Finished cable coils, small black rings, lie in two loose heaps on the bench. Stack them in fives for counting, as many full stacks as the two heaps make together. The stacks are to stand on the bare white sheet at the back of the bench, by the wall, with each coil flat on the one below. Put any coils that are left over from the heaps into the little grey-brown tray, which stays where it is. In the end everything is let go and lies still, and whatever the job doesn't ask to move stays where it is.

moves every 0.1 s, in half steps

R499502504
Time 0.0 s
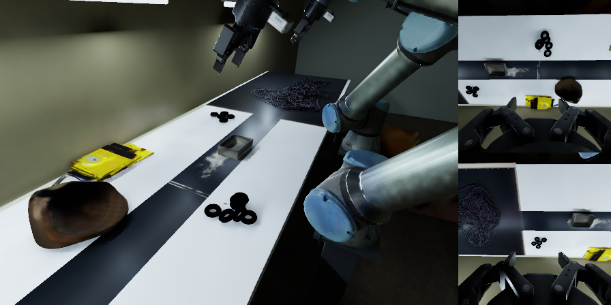C530 R570528550459587526452503413088 L494530408460588524451501413087

R490506515496500499500
R476514534493498495500
R462524554488498491500
R446536569487498489500
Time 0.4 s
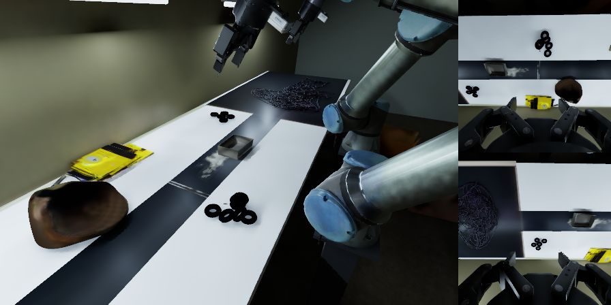C530 R565532556462590521452500412088 L494530408460588524451501413087

R429554580484498485500
R412572584483498483500
R397592585484496481500
R385610578484496479500
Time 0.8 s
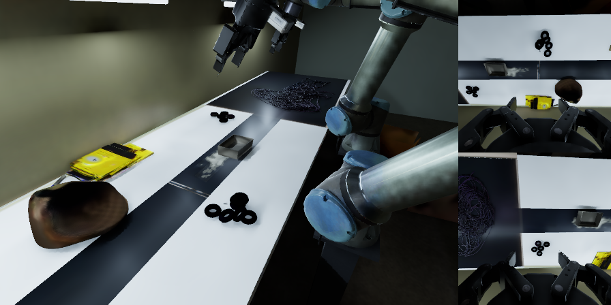C530 R549545571471595511454496411088 L494530408460588524451501413087

R373632569485496477500
R368648555488496476500
R367662539490496475500
R372666522492494476500
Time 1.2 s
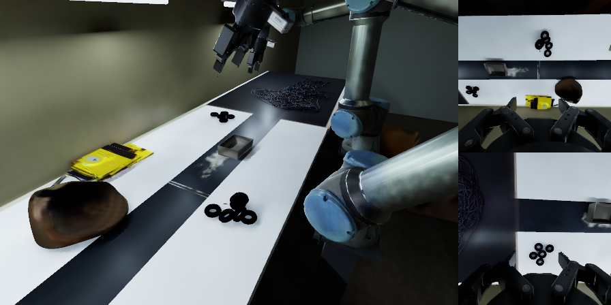C530 R525572580486599503456496410088 L494530408460588524451501413087

R383662509493494478500
R398650498496494481500
R418630490498496484500
R440602488499498487500
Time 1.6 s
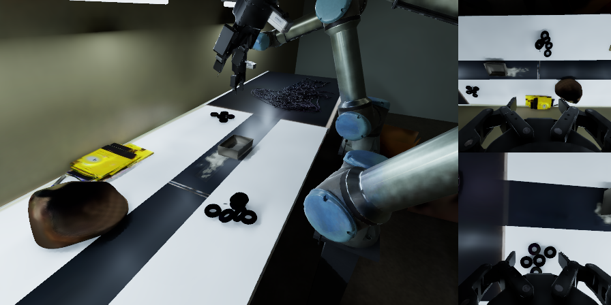C530 R508598580498600500458499409088 L494530408460588524451501413087

R464562493501498492500
R484528498
R494508500
hold
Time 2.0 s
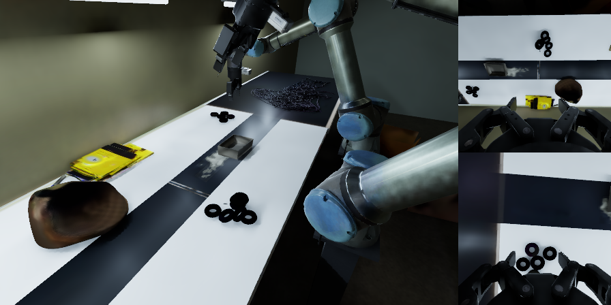C530 R505604579500600500459500409088 L494530408460588524451501413087

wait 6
R486506510
R453524529
R409552553
R379578565
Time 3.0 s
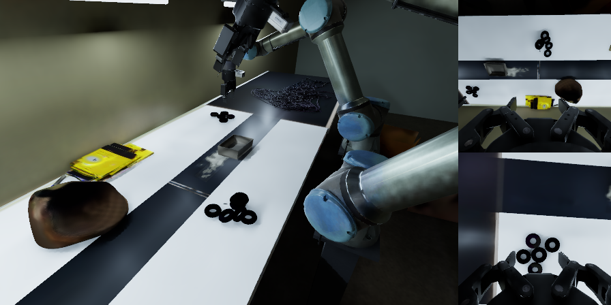C530 R494610585500600501459501409088 L494530408460588524451501413087

R373594563498498499500
R392592549
R427568530
R468534511
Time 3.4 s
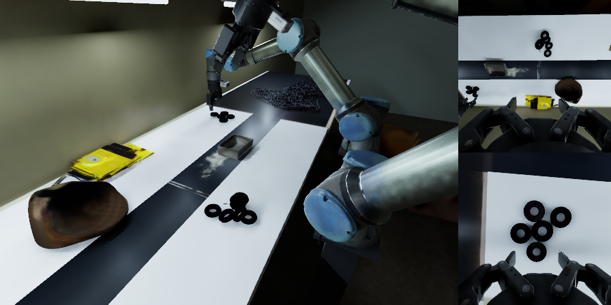C530 R476624594500600500460500408088 L494530408460588524451501413087

R493508502
hold
hold
hold
R501512498500498500476
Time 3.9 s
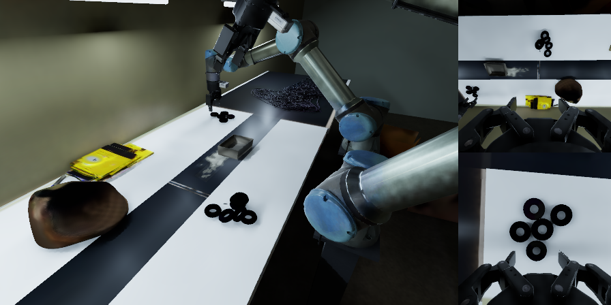C530 R476625594501600500460500408087 L494530408460588524451501413087

R500524500500498500476
R500522500500500500478
R500524500500500500495
R502528501
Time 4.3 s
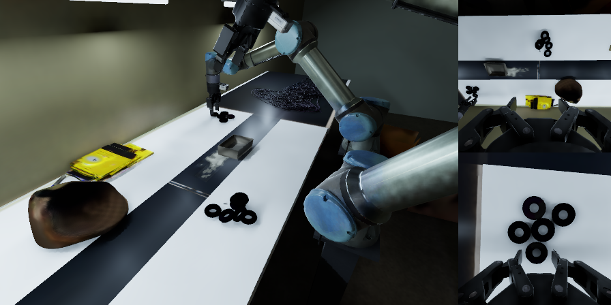C530 R476628594500600500460500408064 L494530408460588524451501413087

R500530500
R501524498
R500512500500500500495
R502508501500500500495
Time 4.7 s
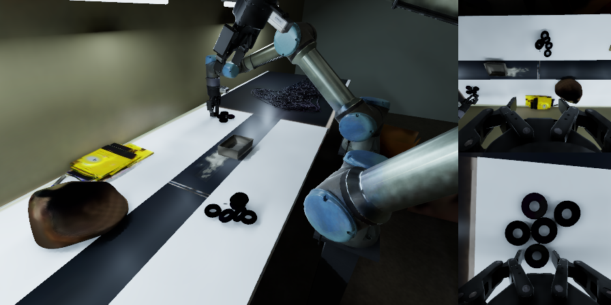C530 R476632594500600500460500408062 L494530408460588524451501413087

R500502500500500500466
R500502500500500500471
R500500500500500500473
R502498501500500500480
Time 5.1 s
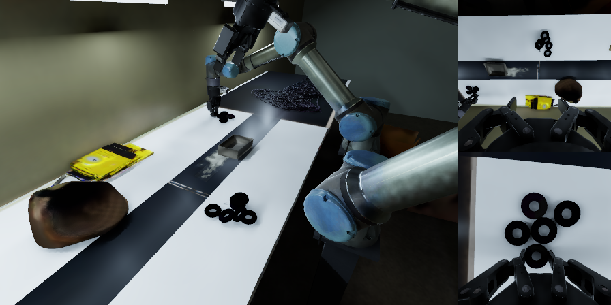C530 R476632594500600500460500408050 L494530408460588524451501413087

R502472501500500500480
R502446501500500500480
R496420483
R491412467
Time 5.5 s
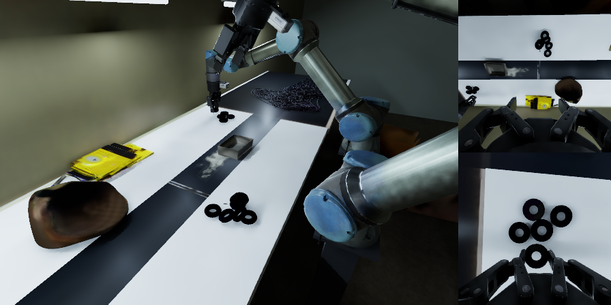C530 R476623592500600500460500408050 L494530408460588524451501413087

R492440469
R496470488
R499494502
R499496502
R500496500
hold
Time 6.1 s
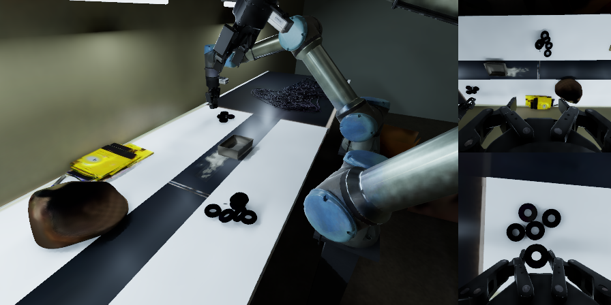C530 R475618589500600500460500408050 L494530408460588524451501413087

hold
hold
hold
R494504481500504500490
R480516435500512500490
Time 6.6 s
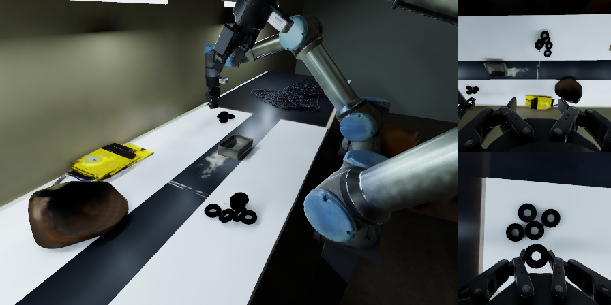C530 R475618587500600500459500409050 L494530408460588524451501413087

R467530372500524500490
R462540325500530500490
R469540311500534500490
R479534331500530500490
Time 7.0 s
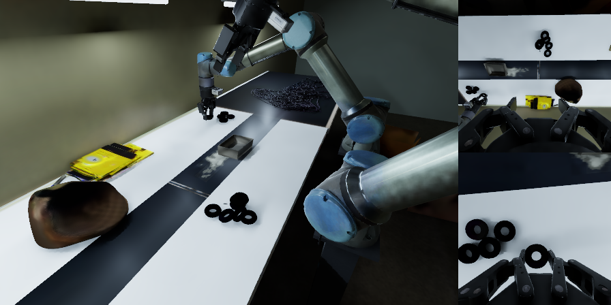C530 R469625558500600500443500418050 L494530408460588524451501413087

R491524383500520500490
R498512444500508500490
R499504485
hold
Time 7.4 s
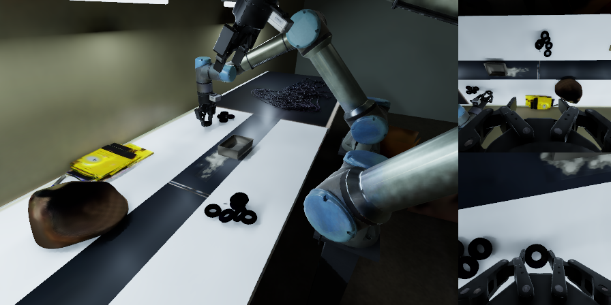C530 R468627547500600500438500422050 L494530408460588524451501413087

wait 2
R500512500
R500524500
R500524500
R503520499
R503516499
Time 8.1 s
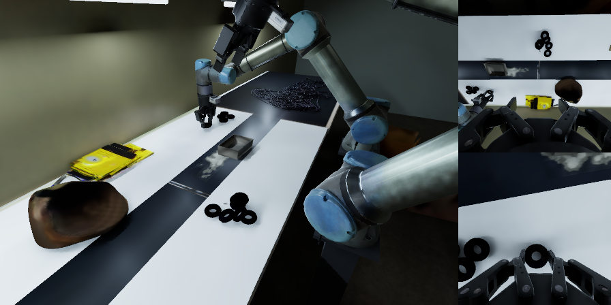C530 R468630547500600500438500422050 L494530408460588524451501413087

R503516499498500499514
R501512498498500499514
R501508498498500499514
R500506500500500500507
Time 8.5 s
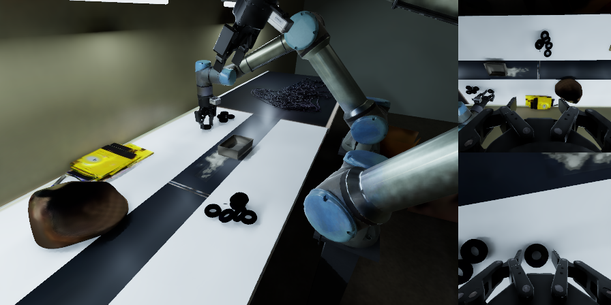C530 R468631547500600500438500422064 L494530408460588524451501413087

R500478500
R500452500
R514424514
R523416528
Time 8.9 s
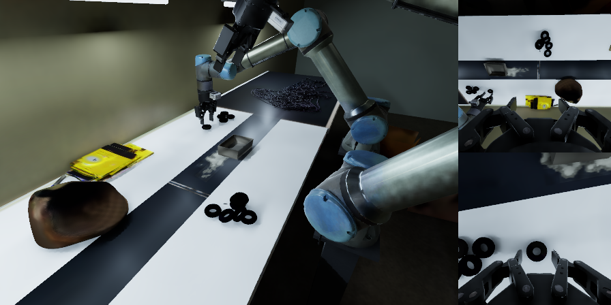C530 R469623548500600500438500422064 L494530408460588524451501413087

R520444525
R509476510
hold
hold
R505500504500506500500
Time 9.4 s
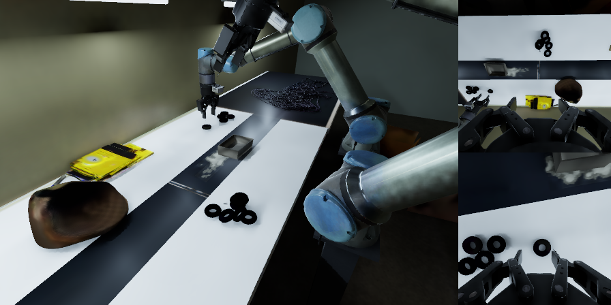C530 R471618551500600500438500422064 L494530408460588524451501413087

R514506518500520500500
R531512537500538500500
R543518555500554500500
R554520566500566500500
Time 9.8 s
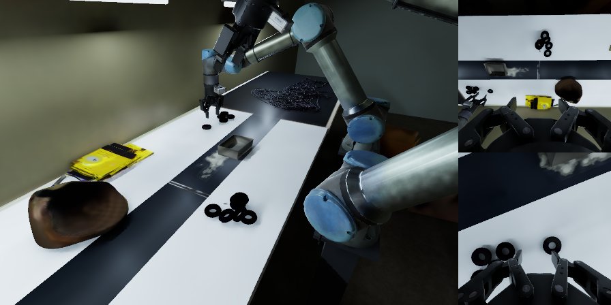C530 R477620557500600500421500439064 L494530408460588524451501413087

R560522568500572500500
R562520567500572500500
R558518556500564500500
R547514546500552500500
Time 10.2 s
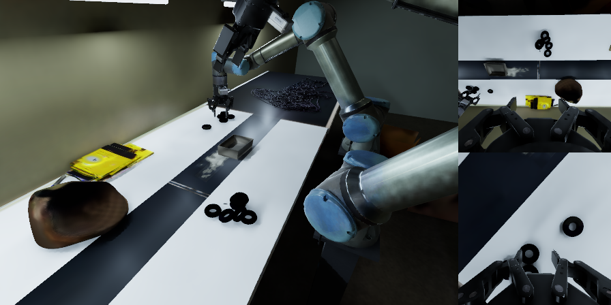C530 R487624569500600500402500478064 L494530408460588524451501413087

R530510528500534500500
R514504514500516500500
R505500504
hold
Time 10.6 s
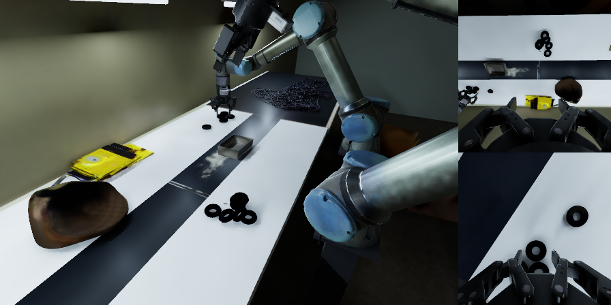C530 R490625571500600500401500489064 L494530408460588524451501413087

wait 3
R500512500
R500524500
R500536500
R503540499
R501528498
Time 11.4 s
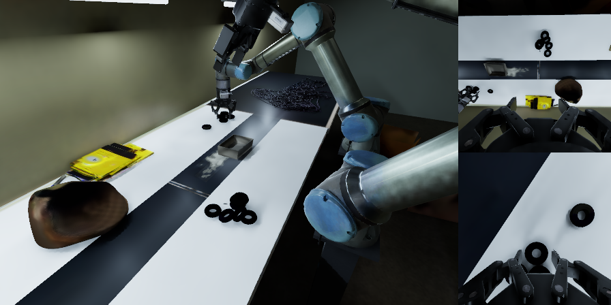C530 R490629571500600500401500489064 L494530408460588524451501413087

R501520498
R501516498
R501514498500500500495
R501510498501500498495
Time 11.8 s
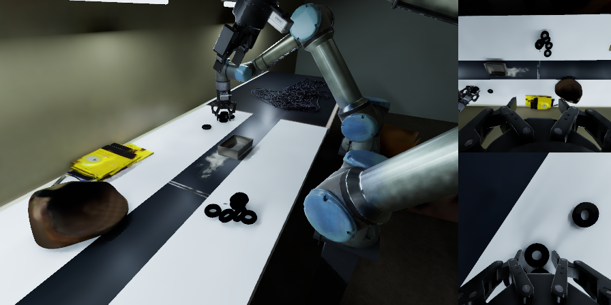C530 R490631571499600500401500489061 L494530408460588524451501413087

R501506498499500497466
R500504500498500499471
R500502500500500500473
R500500500500500500480
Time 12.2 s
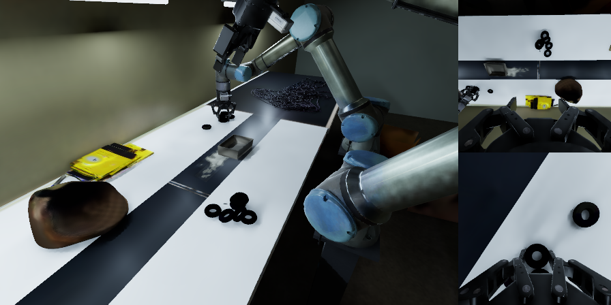C530 R490632571500600500401500489050 L494530408460588524451501413087

R501474498500500500480
R501448498498500499480
R485422488
R473416475
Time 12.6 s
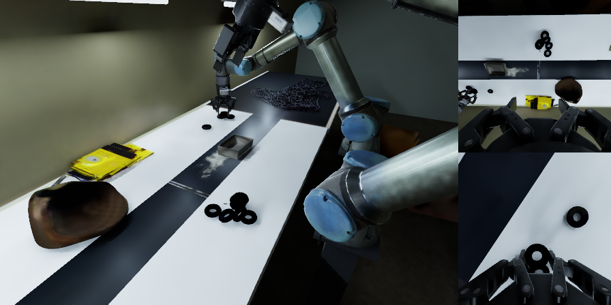C530 R489623570500600499401500489050 L494530408460588524451501413087

R477444476
R489474489
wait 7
R496502494500496500490
R485506484500482500490
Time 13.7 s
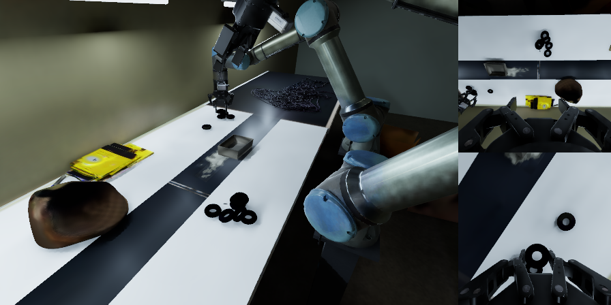C530 R487618568500600499401500487050 L494530408460588524451501413087

R467510468500462500490
R451512454500444500490
R441514441500434500490
R439518434500428500490
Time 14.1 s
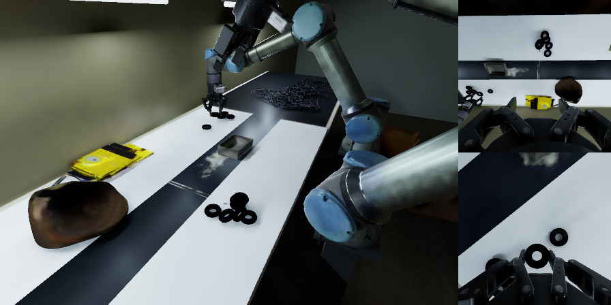C530 R478620559500600499411500454050 L494530408460588524451501413087

R440518432500428500490
R449516438500434500490
R458514448500448500490
R474510467500466500490
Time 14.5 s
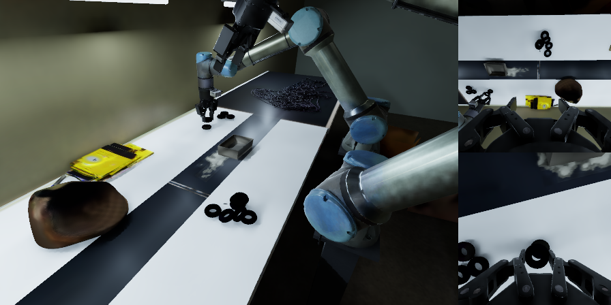C530 R469622549500600499435500424050 L494530408460588524451501413087

R489506485500484500490
R497502497
hold
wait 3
R501512498
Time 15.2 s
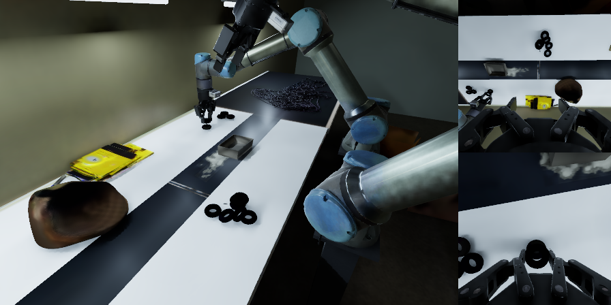C530 R468623547500600499438500422050 L494530408460588524451501413087

R501524498
R501526498
R502522501
R502512501500500500514
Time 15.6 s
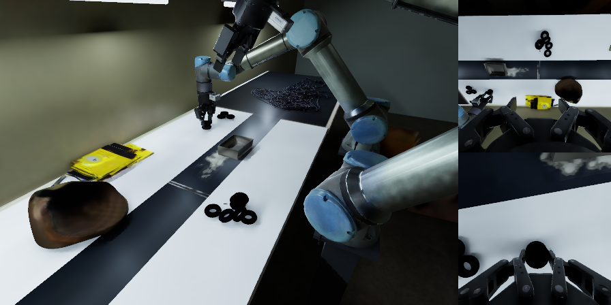C530 R468627547500600500438500421050 L494530408460588524451501413087

R502508501500500500514
R502504501500502500514
R502502501500502500507
R502476501
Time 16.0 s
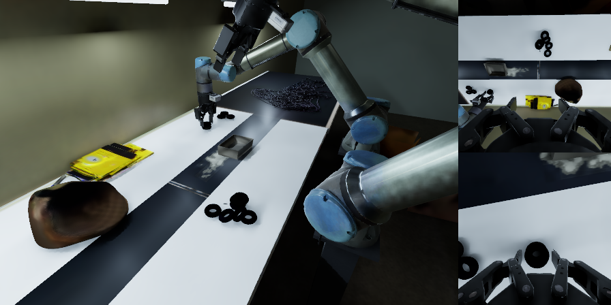C530 R468627547500600499438500422064 L494530408460588524451501413087

R500448500
R510420514
R521412529
R520442527
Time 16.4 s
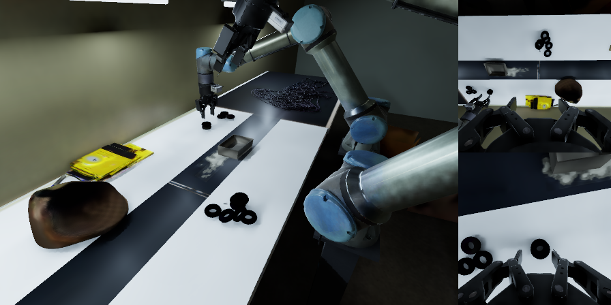C530 R471615550500600499437500422064 L494530408460588524451501413087

R508472512
R498494499
R498496499
R498496499
R498496499
R498496499
R500496500
hold
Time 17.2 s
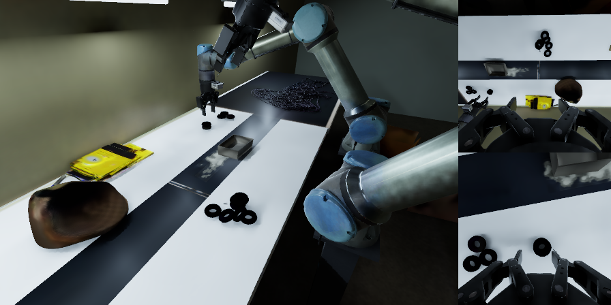C530 R471613551500600500437500422064 L494530408460588524451501413087

hold
hold
hold
R506504511500496500500
R526512540500492500500
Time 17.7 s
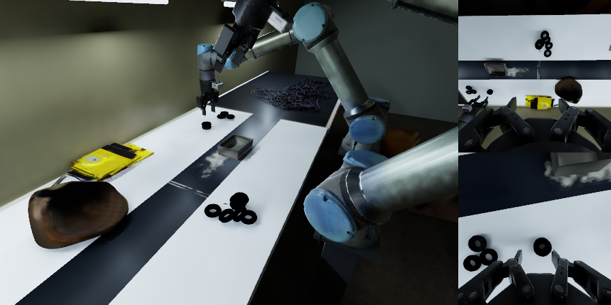C530 R472614552500600500438500421064 L494530408460588524451501413087

R552524578500484500500
R576534608500480500500
R593538621500474500500
R604540621500474500500
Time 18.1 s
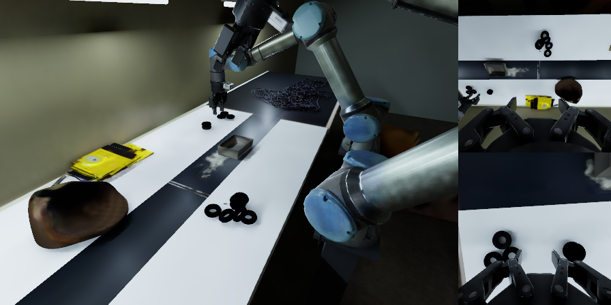C530 R485620570500600500449500414064 L494530408460588524451501413087

R601536607500474500500
R588530585500480500500
R558518554500486500500
R528508523
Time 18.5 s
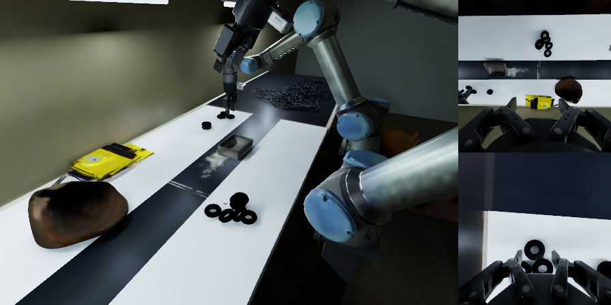C530 R499625584500600499460500408064 L494530408460588524451501413087

R507502505
hold
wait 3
R500512500
R500524500
